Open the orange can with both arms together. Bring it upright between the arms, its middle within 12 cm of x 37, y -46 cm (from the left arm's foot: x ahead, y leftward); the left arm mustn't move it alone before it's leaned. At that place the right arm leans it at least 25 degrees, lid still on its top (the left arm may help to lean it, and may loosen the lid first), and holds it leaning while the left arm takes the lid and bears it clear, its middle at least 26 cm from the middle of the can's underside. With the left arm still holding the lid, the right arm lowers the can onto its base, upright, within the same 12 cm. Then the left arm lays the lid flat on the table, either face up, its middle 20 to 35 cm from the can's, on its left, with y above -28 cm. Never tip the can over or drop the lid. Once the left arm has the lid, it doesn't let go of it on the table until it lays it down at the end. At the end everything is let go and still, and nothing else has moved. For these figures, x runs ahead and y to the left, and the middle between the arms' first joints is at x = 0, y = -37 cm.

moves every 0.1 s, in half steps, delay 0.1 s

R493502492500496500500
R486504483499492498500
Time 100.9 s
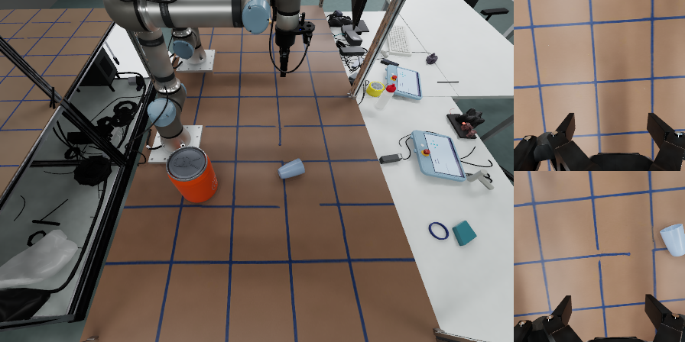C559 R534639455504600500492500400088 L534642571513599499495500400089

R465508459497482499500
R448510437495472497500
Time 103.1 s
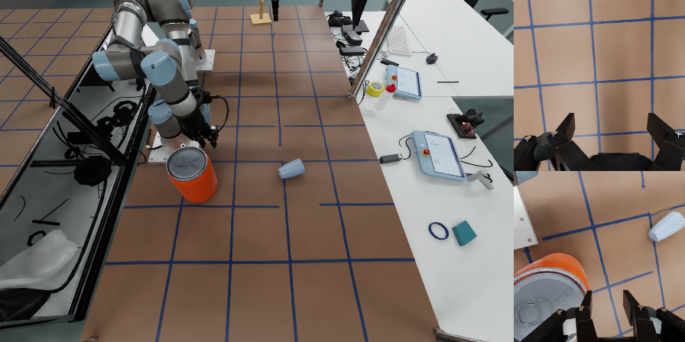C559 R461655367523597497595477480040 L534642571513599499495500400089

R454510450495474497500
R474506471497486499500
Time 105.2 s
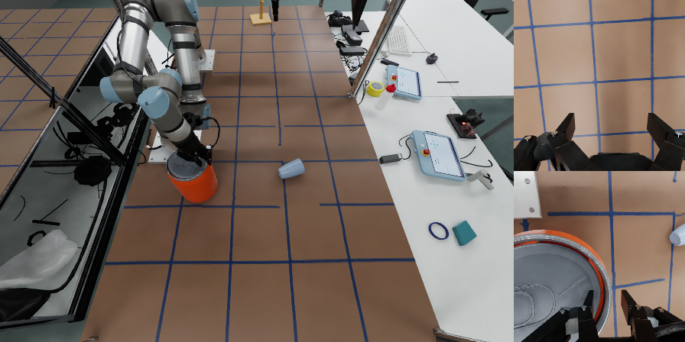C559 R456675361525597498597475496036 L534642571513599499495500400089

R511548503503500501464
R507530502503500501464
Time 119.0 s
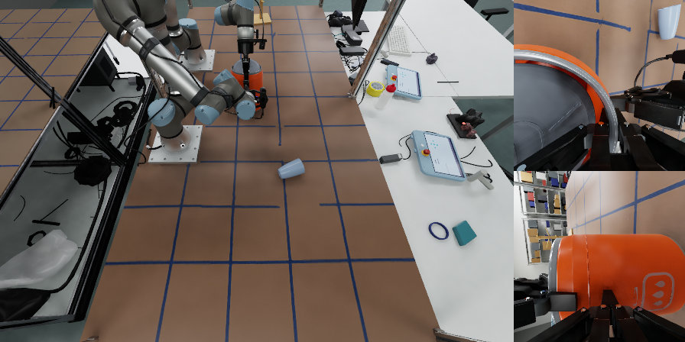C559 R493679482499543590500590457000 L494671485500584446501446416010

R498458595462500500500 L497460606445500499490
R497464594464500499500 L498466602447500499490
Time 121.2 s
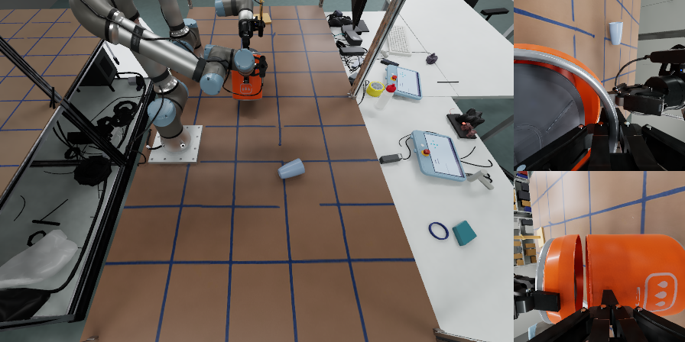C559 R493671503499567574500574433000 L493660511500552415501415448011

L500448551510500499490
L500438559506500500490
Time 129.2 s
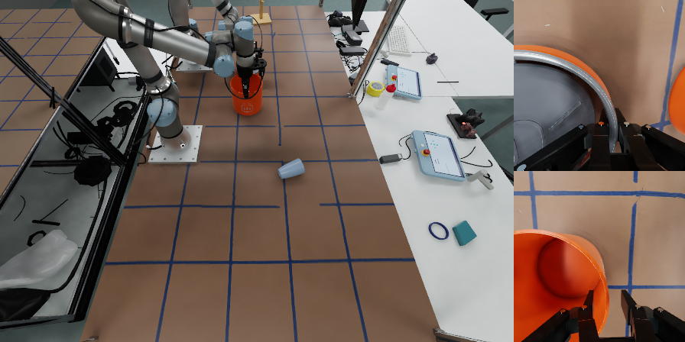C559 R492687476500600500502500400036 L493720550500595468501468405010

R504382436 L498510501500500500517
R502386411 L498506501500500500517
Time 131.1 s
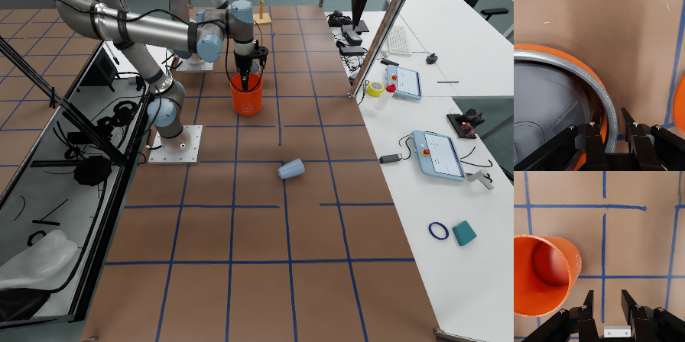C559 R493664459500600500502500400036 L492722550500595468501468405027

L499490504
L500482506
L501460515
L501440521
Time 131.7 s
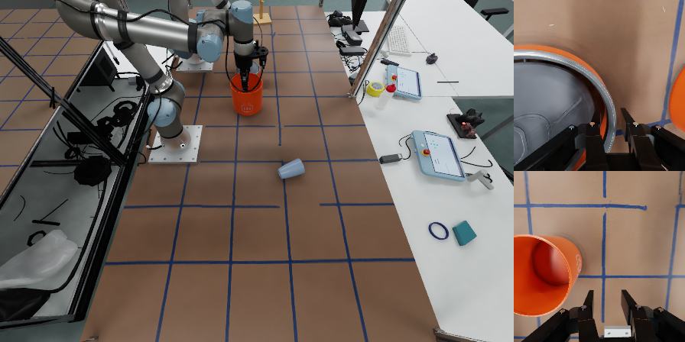C559 R493664459500600500502500400036 L492718551500595468501468405027

L500388525
L501372521
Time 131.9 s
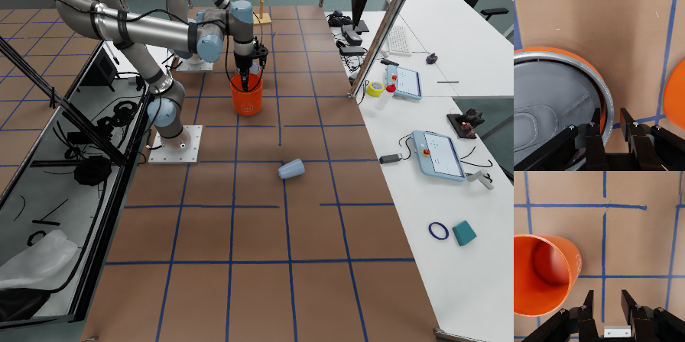C559 R493664459500600500502500400036 L492713553500595468501468405027

L501368515
L499370509
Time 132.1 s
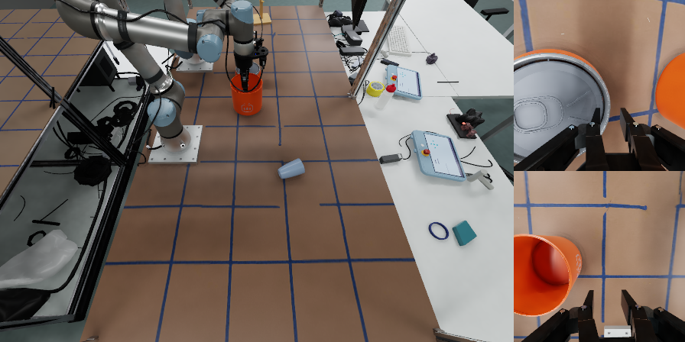C559 R493664459500600500502500400036 L492706554500595468501468405027

L499392504
L499414503
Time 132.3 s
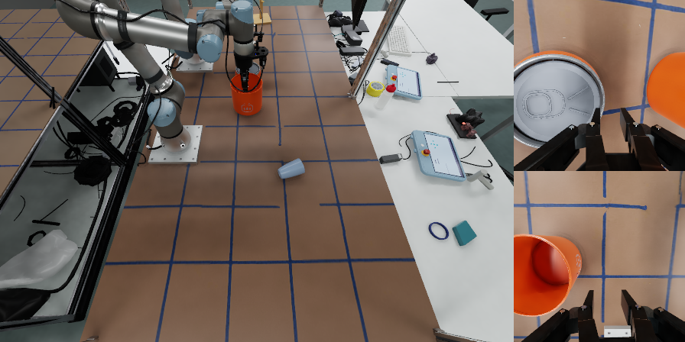C559 R493664459500600500502500400036 L493700555500595468501468405027

L498444501
L500466500
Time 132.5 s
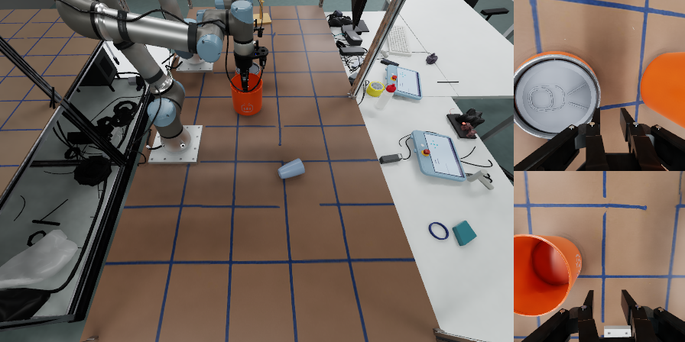C559 R493664459500600500502500400036 L492692555500595468501468405027

L500482500
L500490500
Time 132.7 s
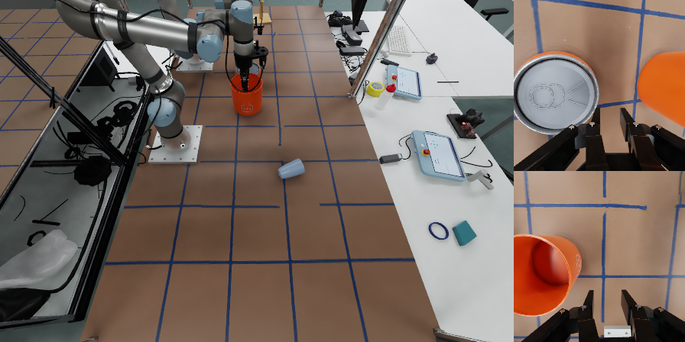C559 R493664459500600500502500400036 L492690555500595468501468405027

L500494500
hold
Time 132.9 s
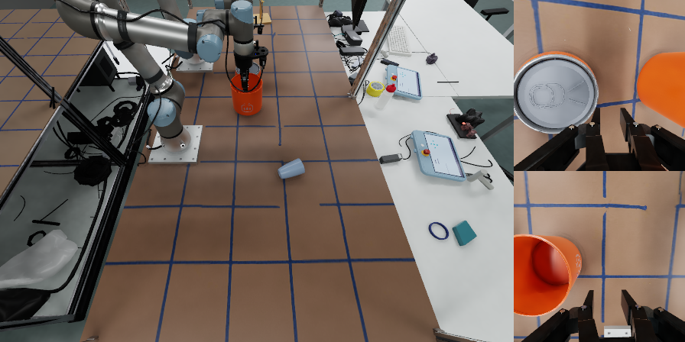C559 R493664459500600500502500400036 L492689555500595468501468405027

hold
hold
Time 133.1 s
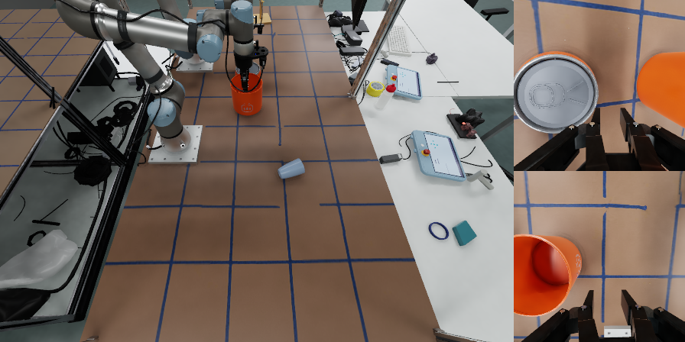C559 R493664459500600500502500400036 L492689555500595468501468405027

hold
hold
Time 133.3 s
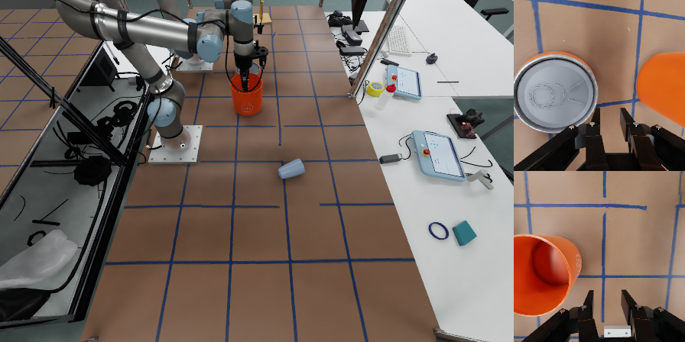C559 R493664459500600500502500400036 L492689555500595468501468405027

hold
hold
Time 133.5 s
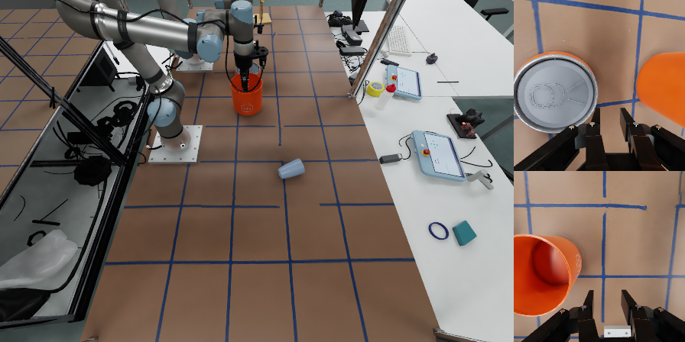C559 R493664459500600500502500400036 L492689555500595468501468405027

hold
hold
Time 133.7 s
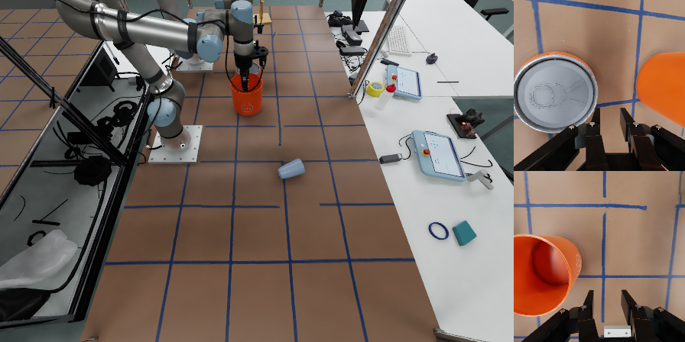C559 R493664459500600500502500400036 L492689555500595468501468405027

hold
hold
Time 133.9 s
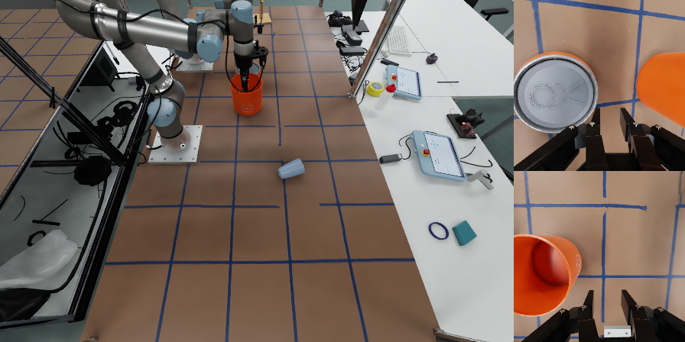C559 R493664459500600500502500400036 L492689555500595468501468405027

hold
hold
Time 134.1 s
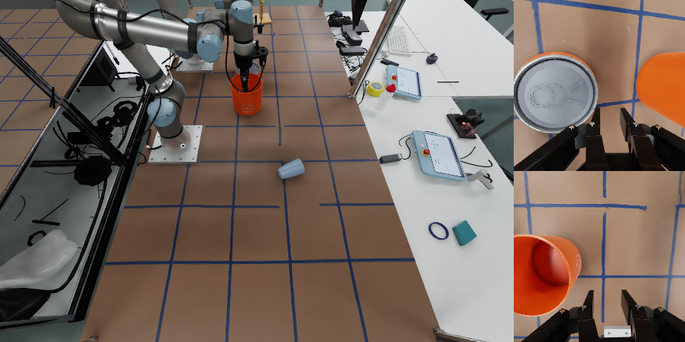C559 R493664459500600500502500400036 L492689555500595468501468405027

hold
hold
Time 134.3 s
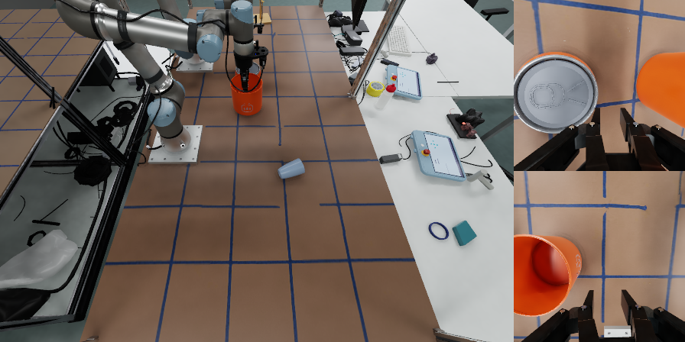C559 R493664459500600500502500400036 L492689555500595468501468405027

done
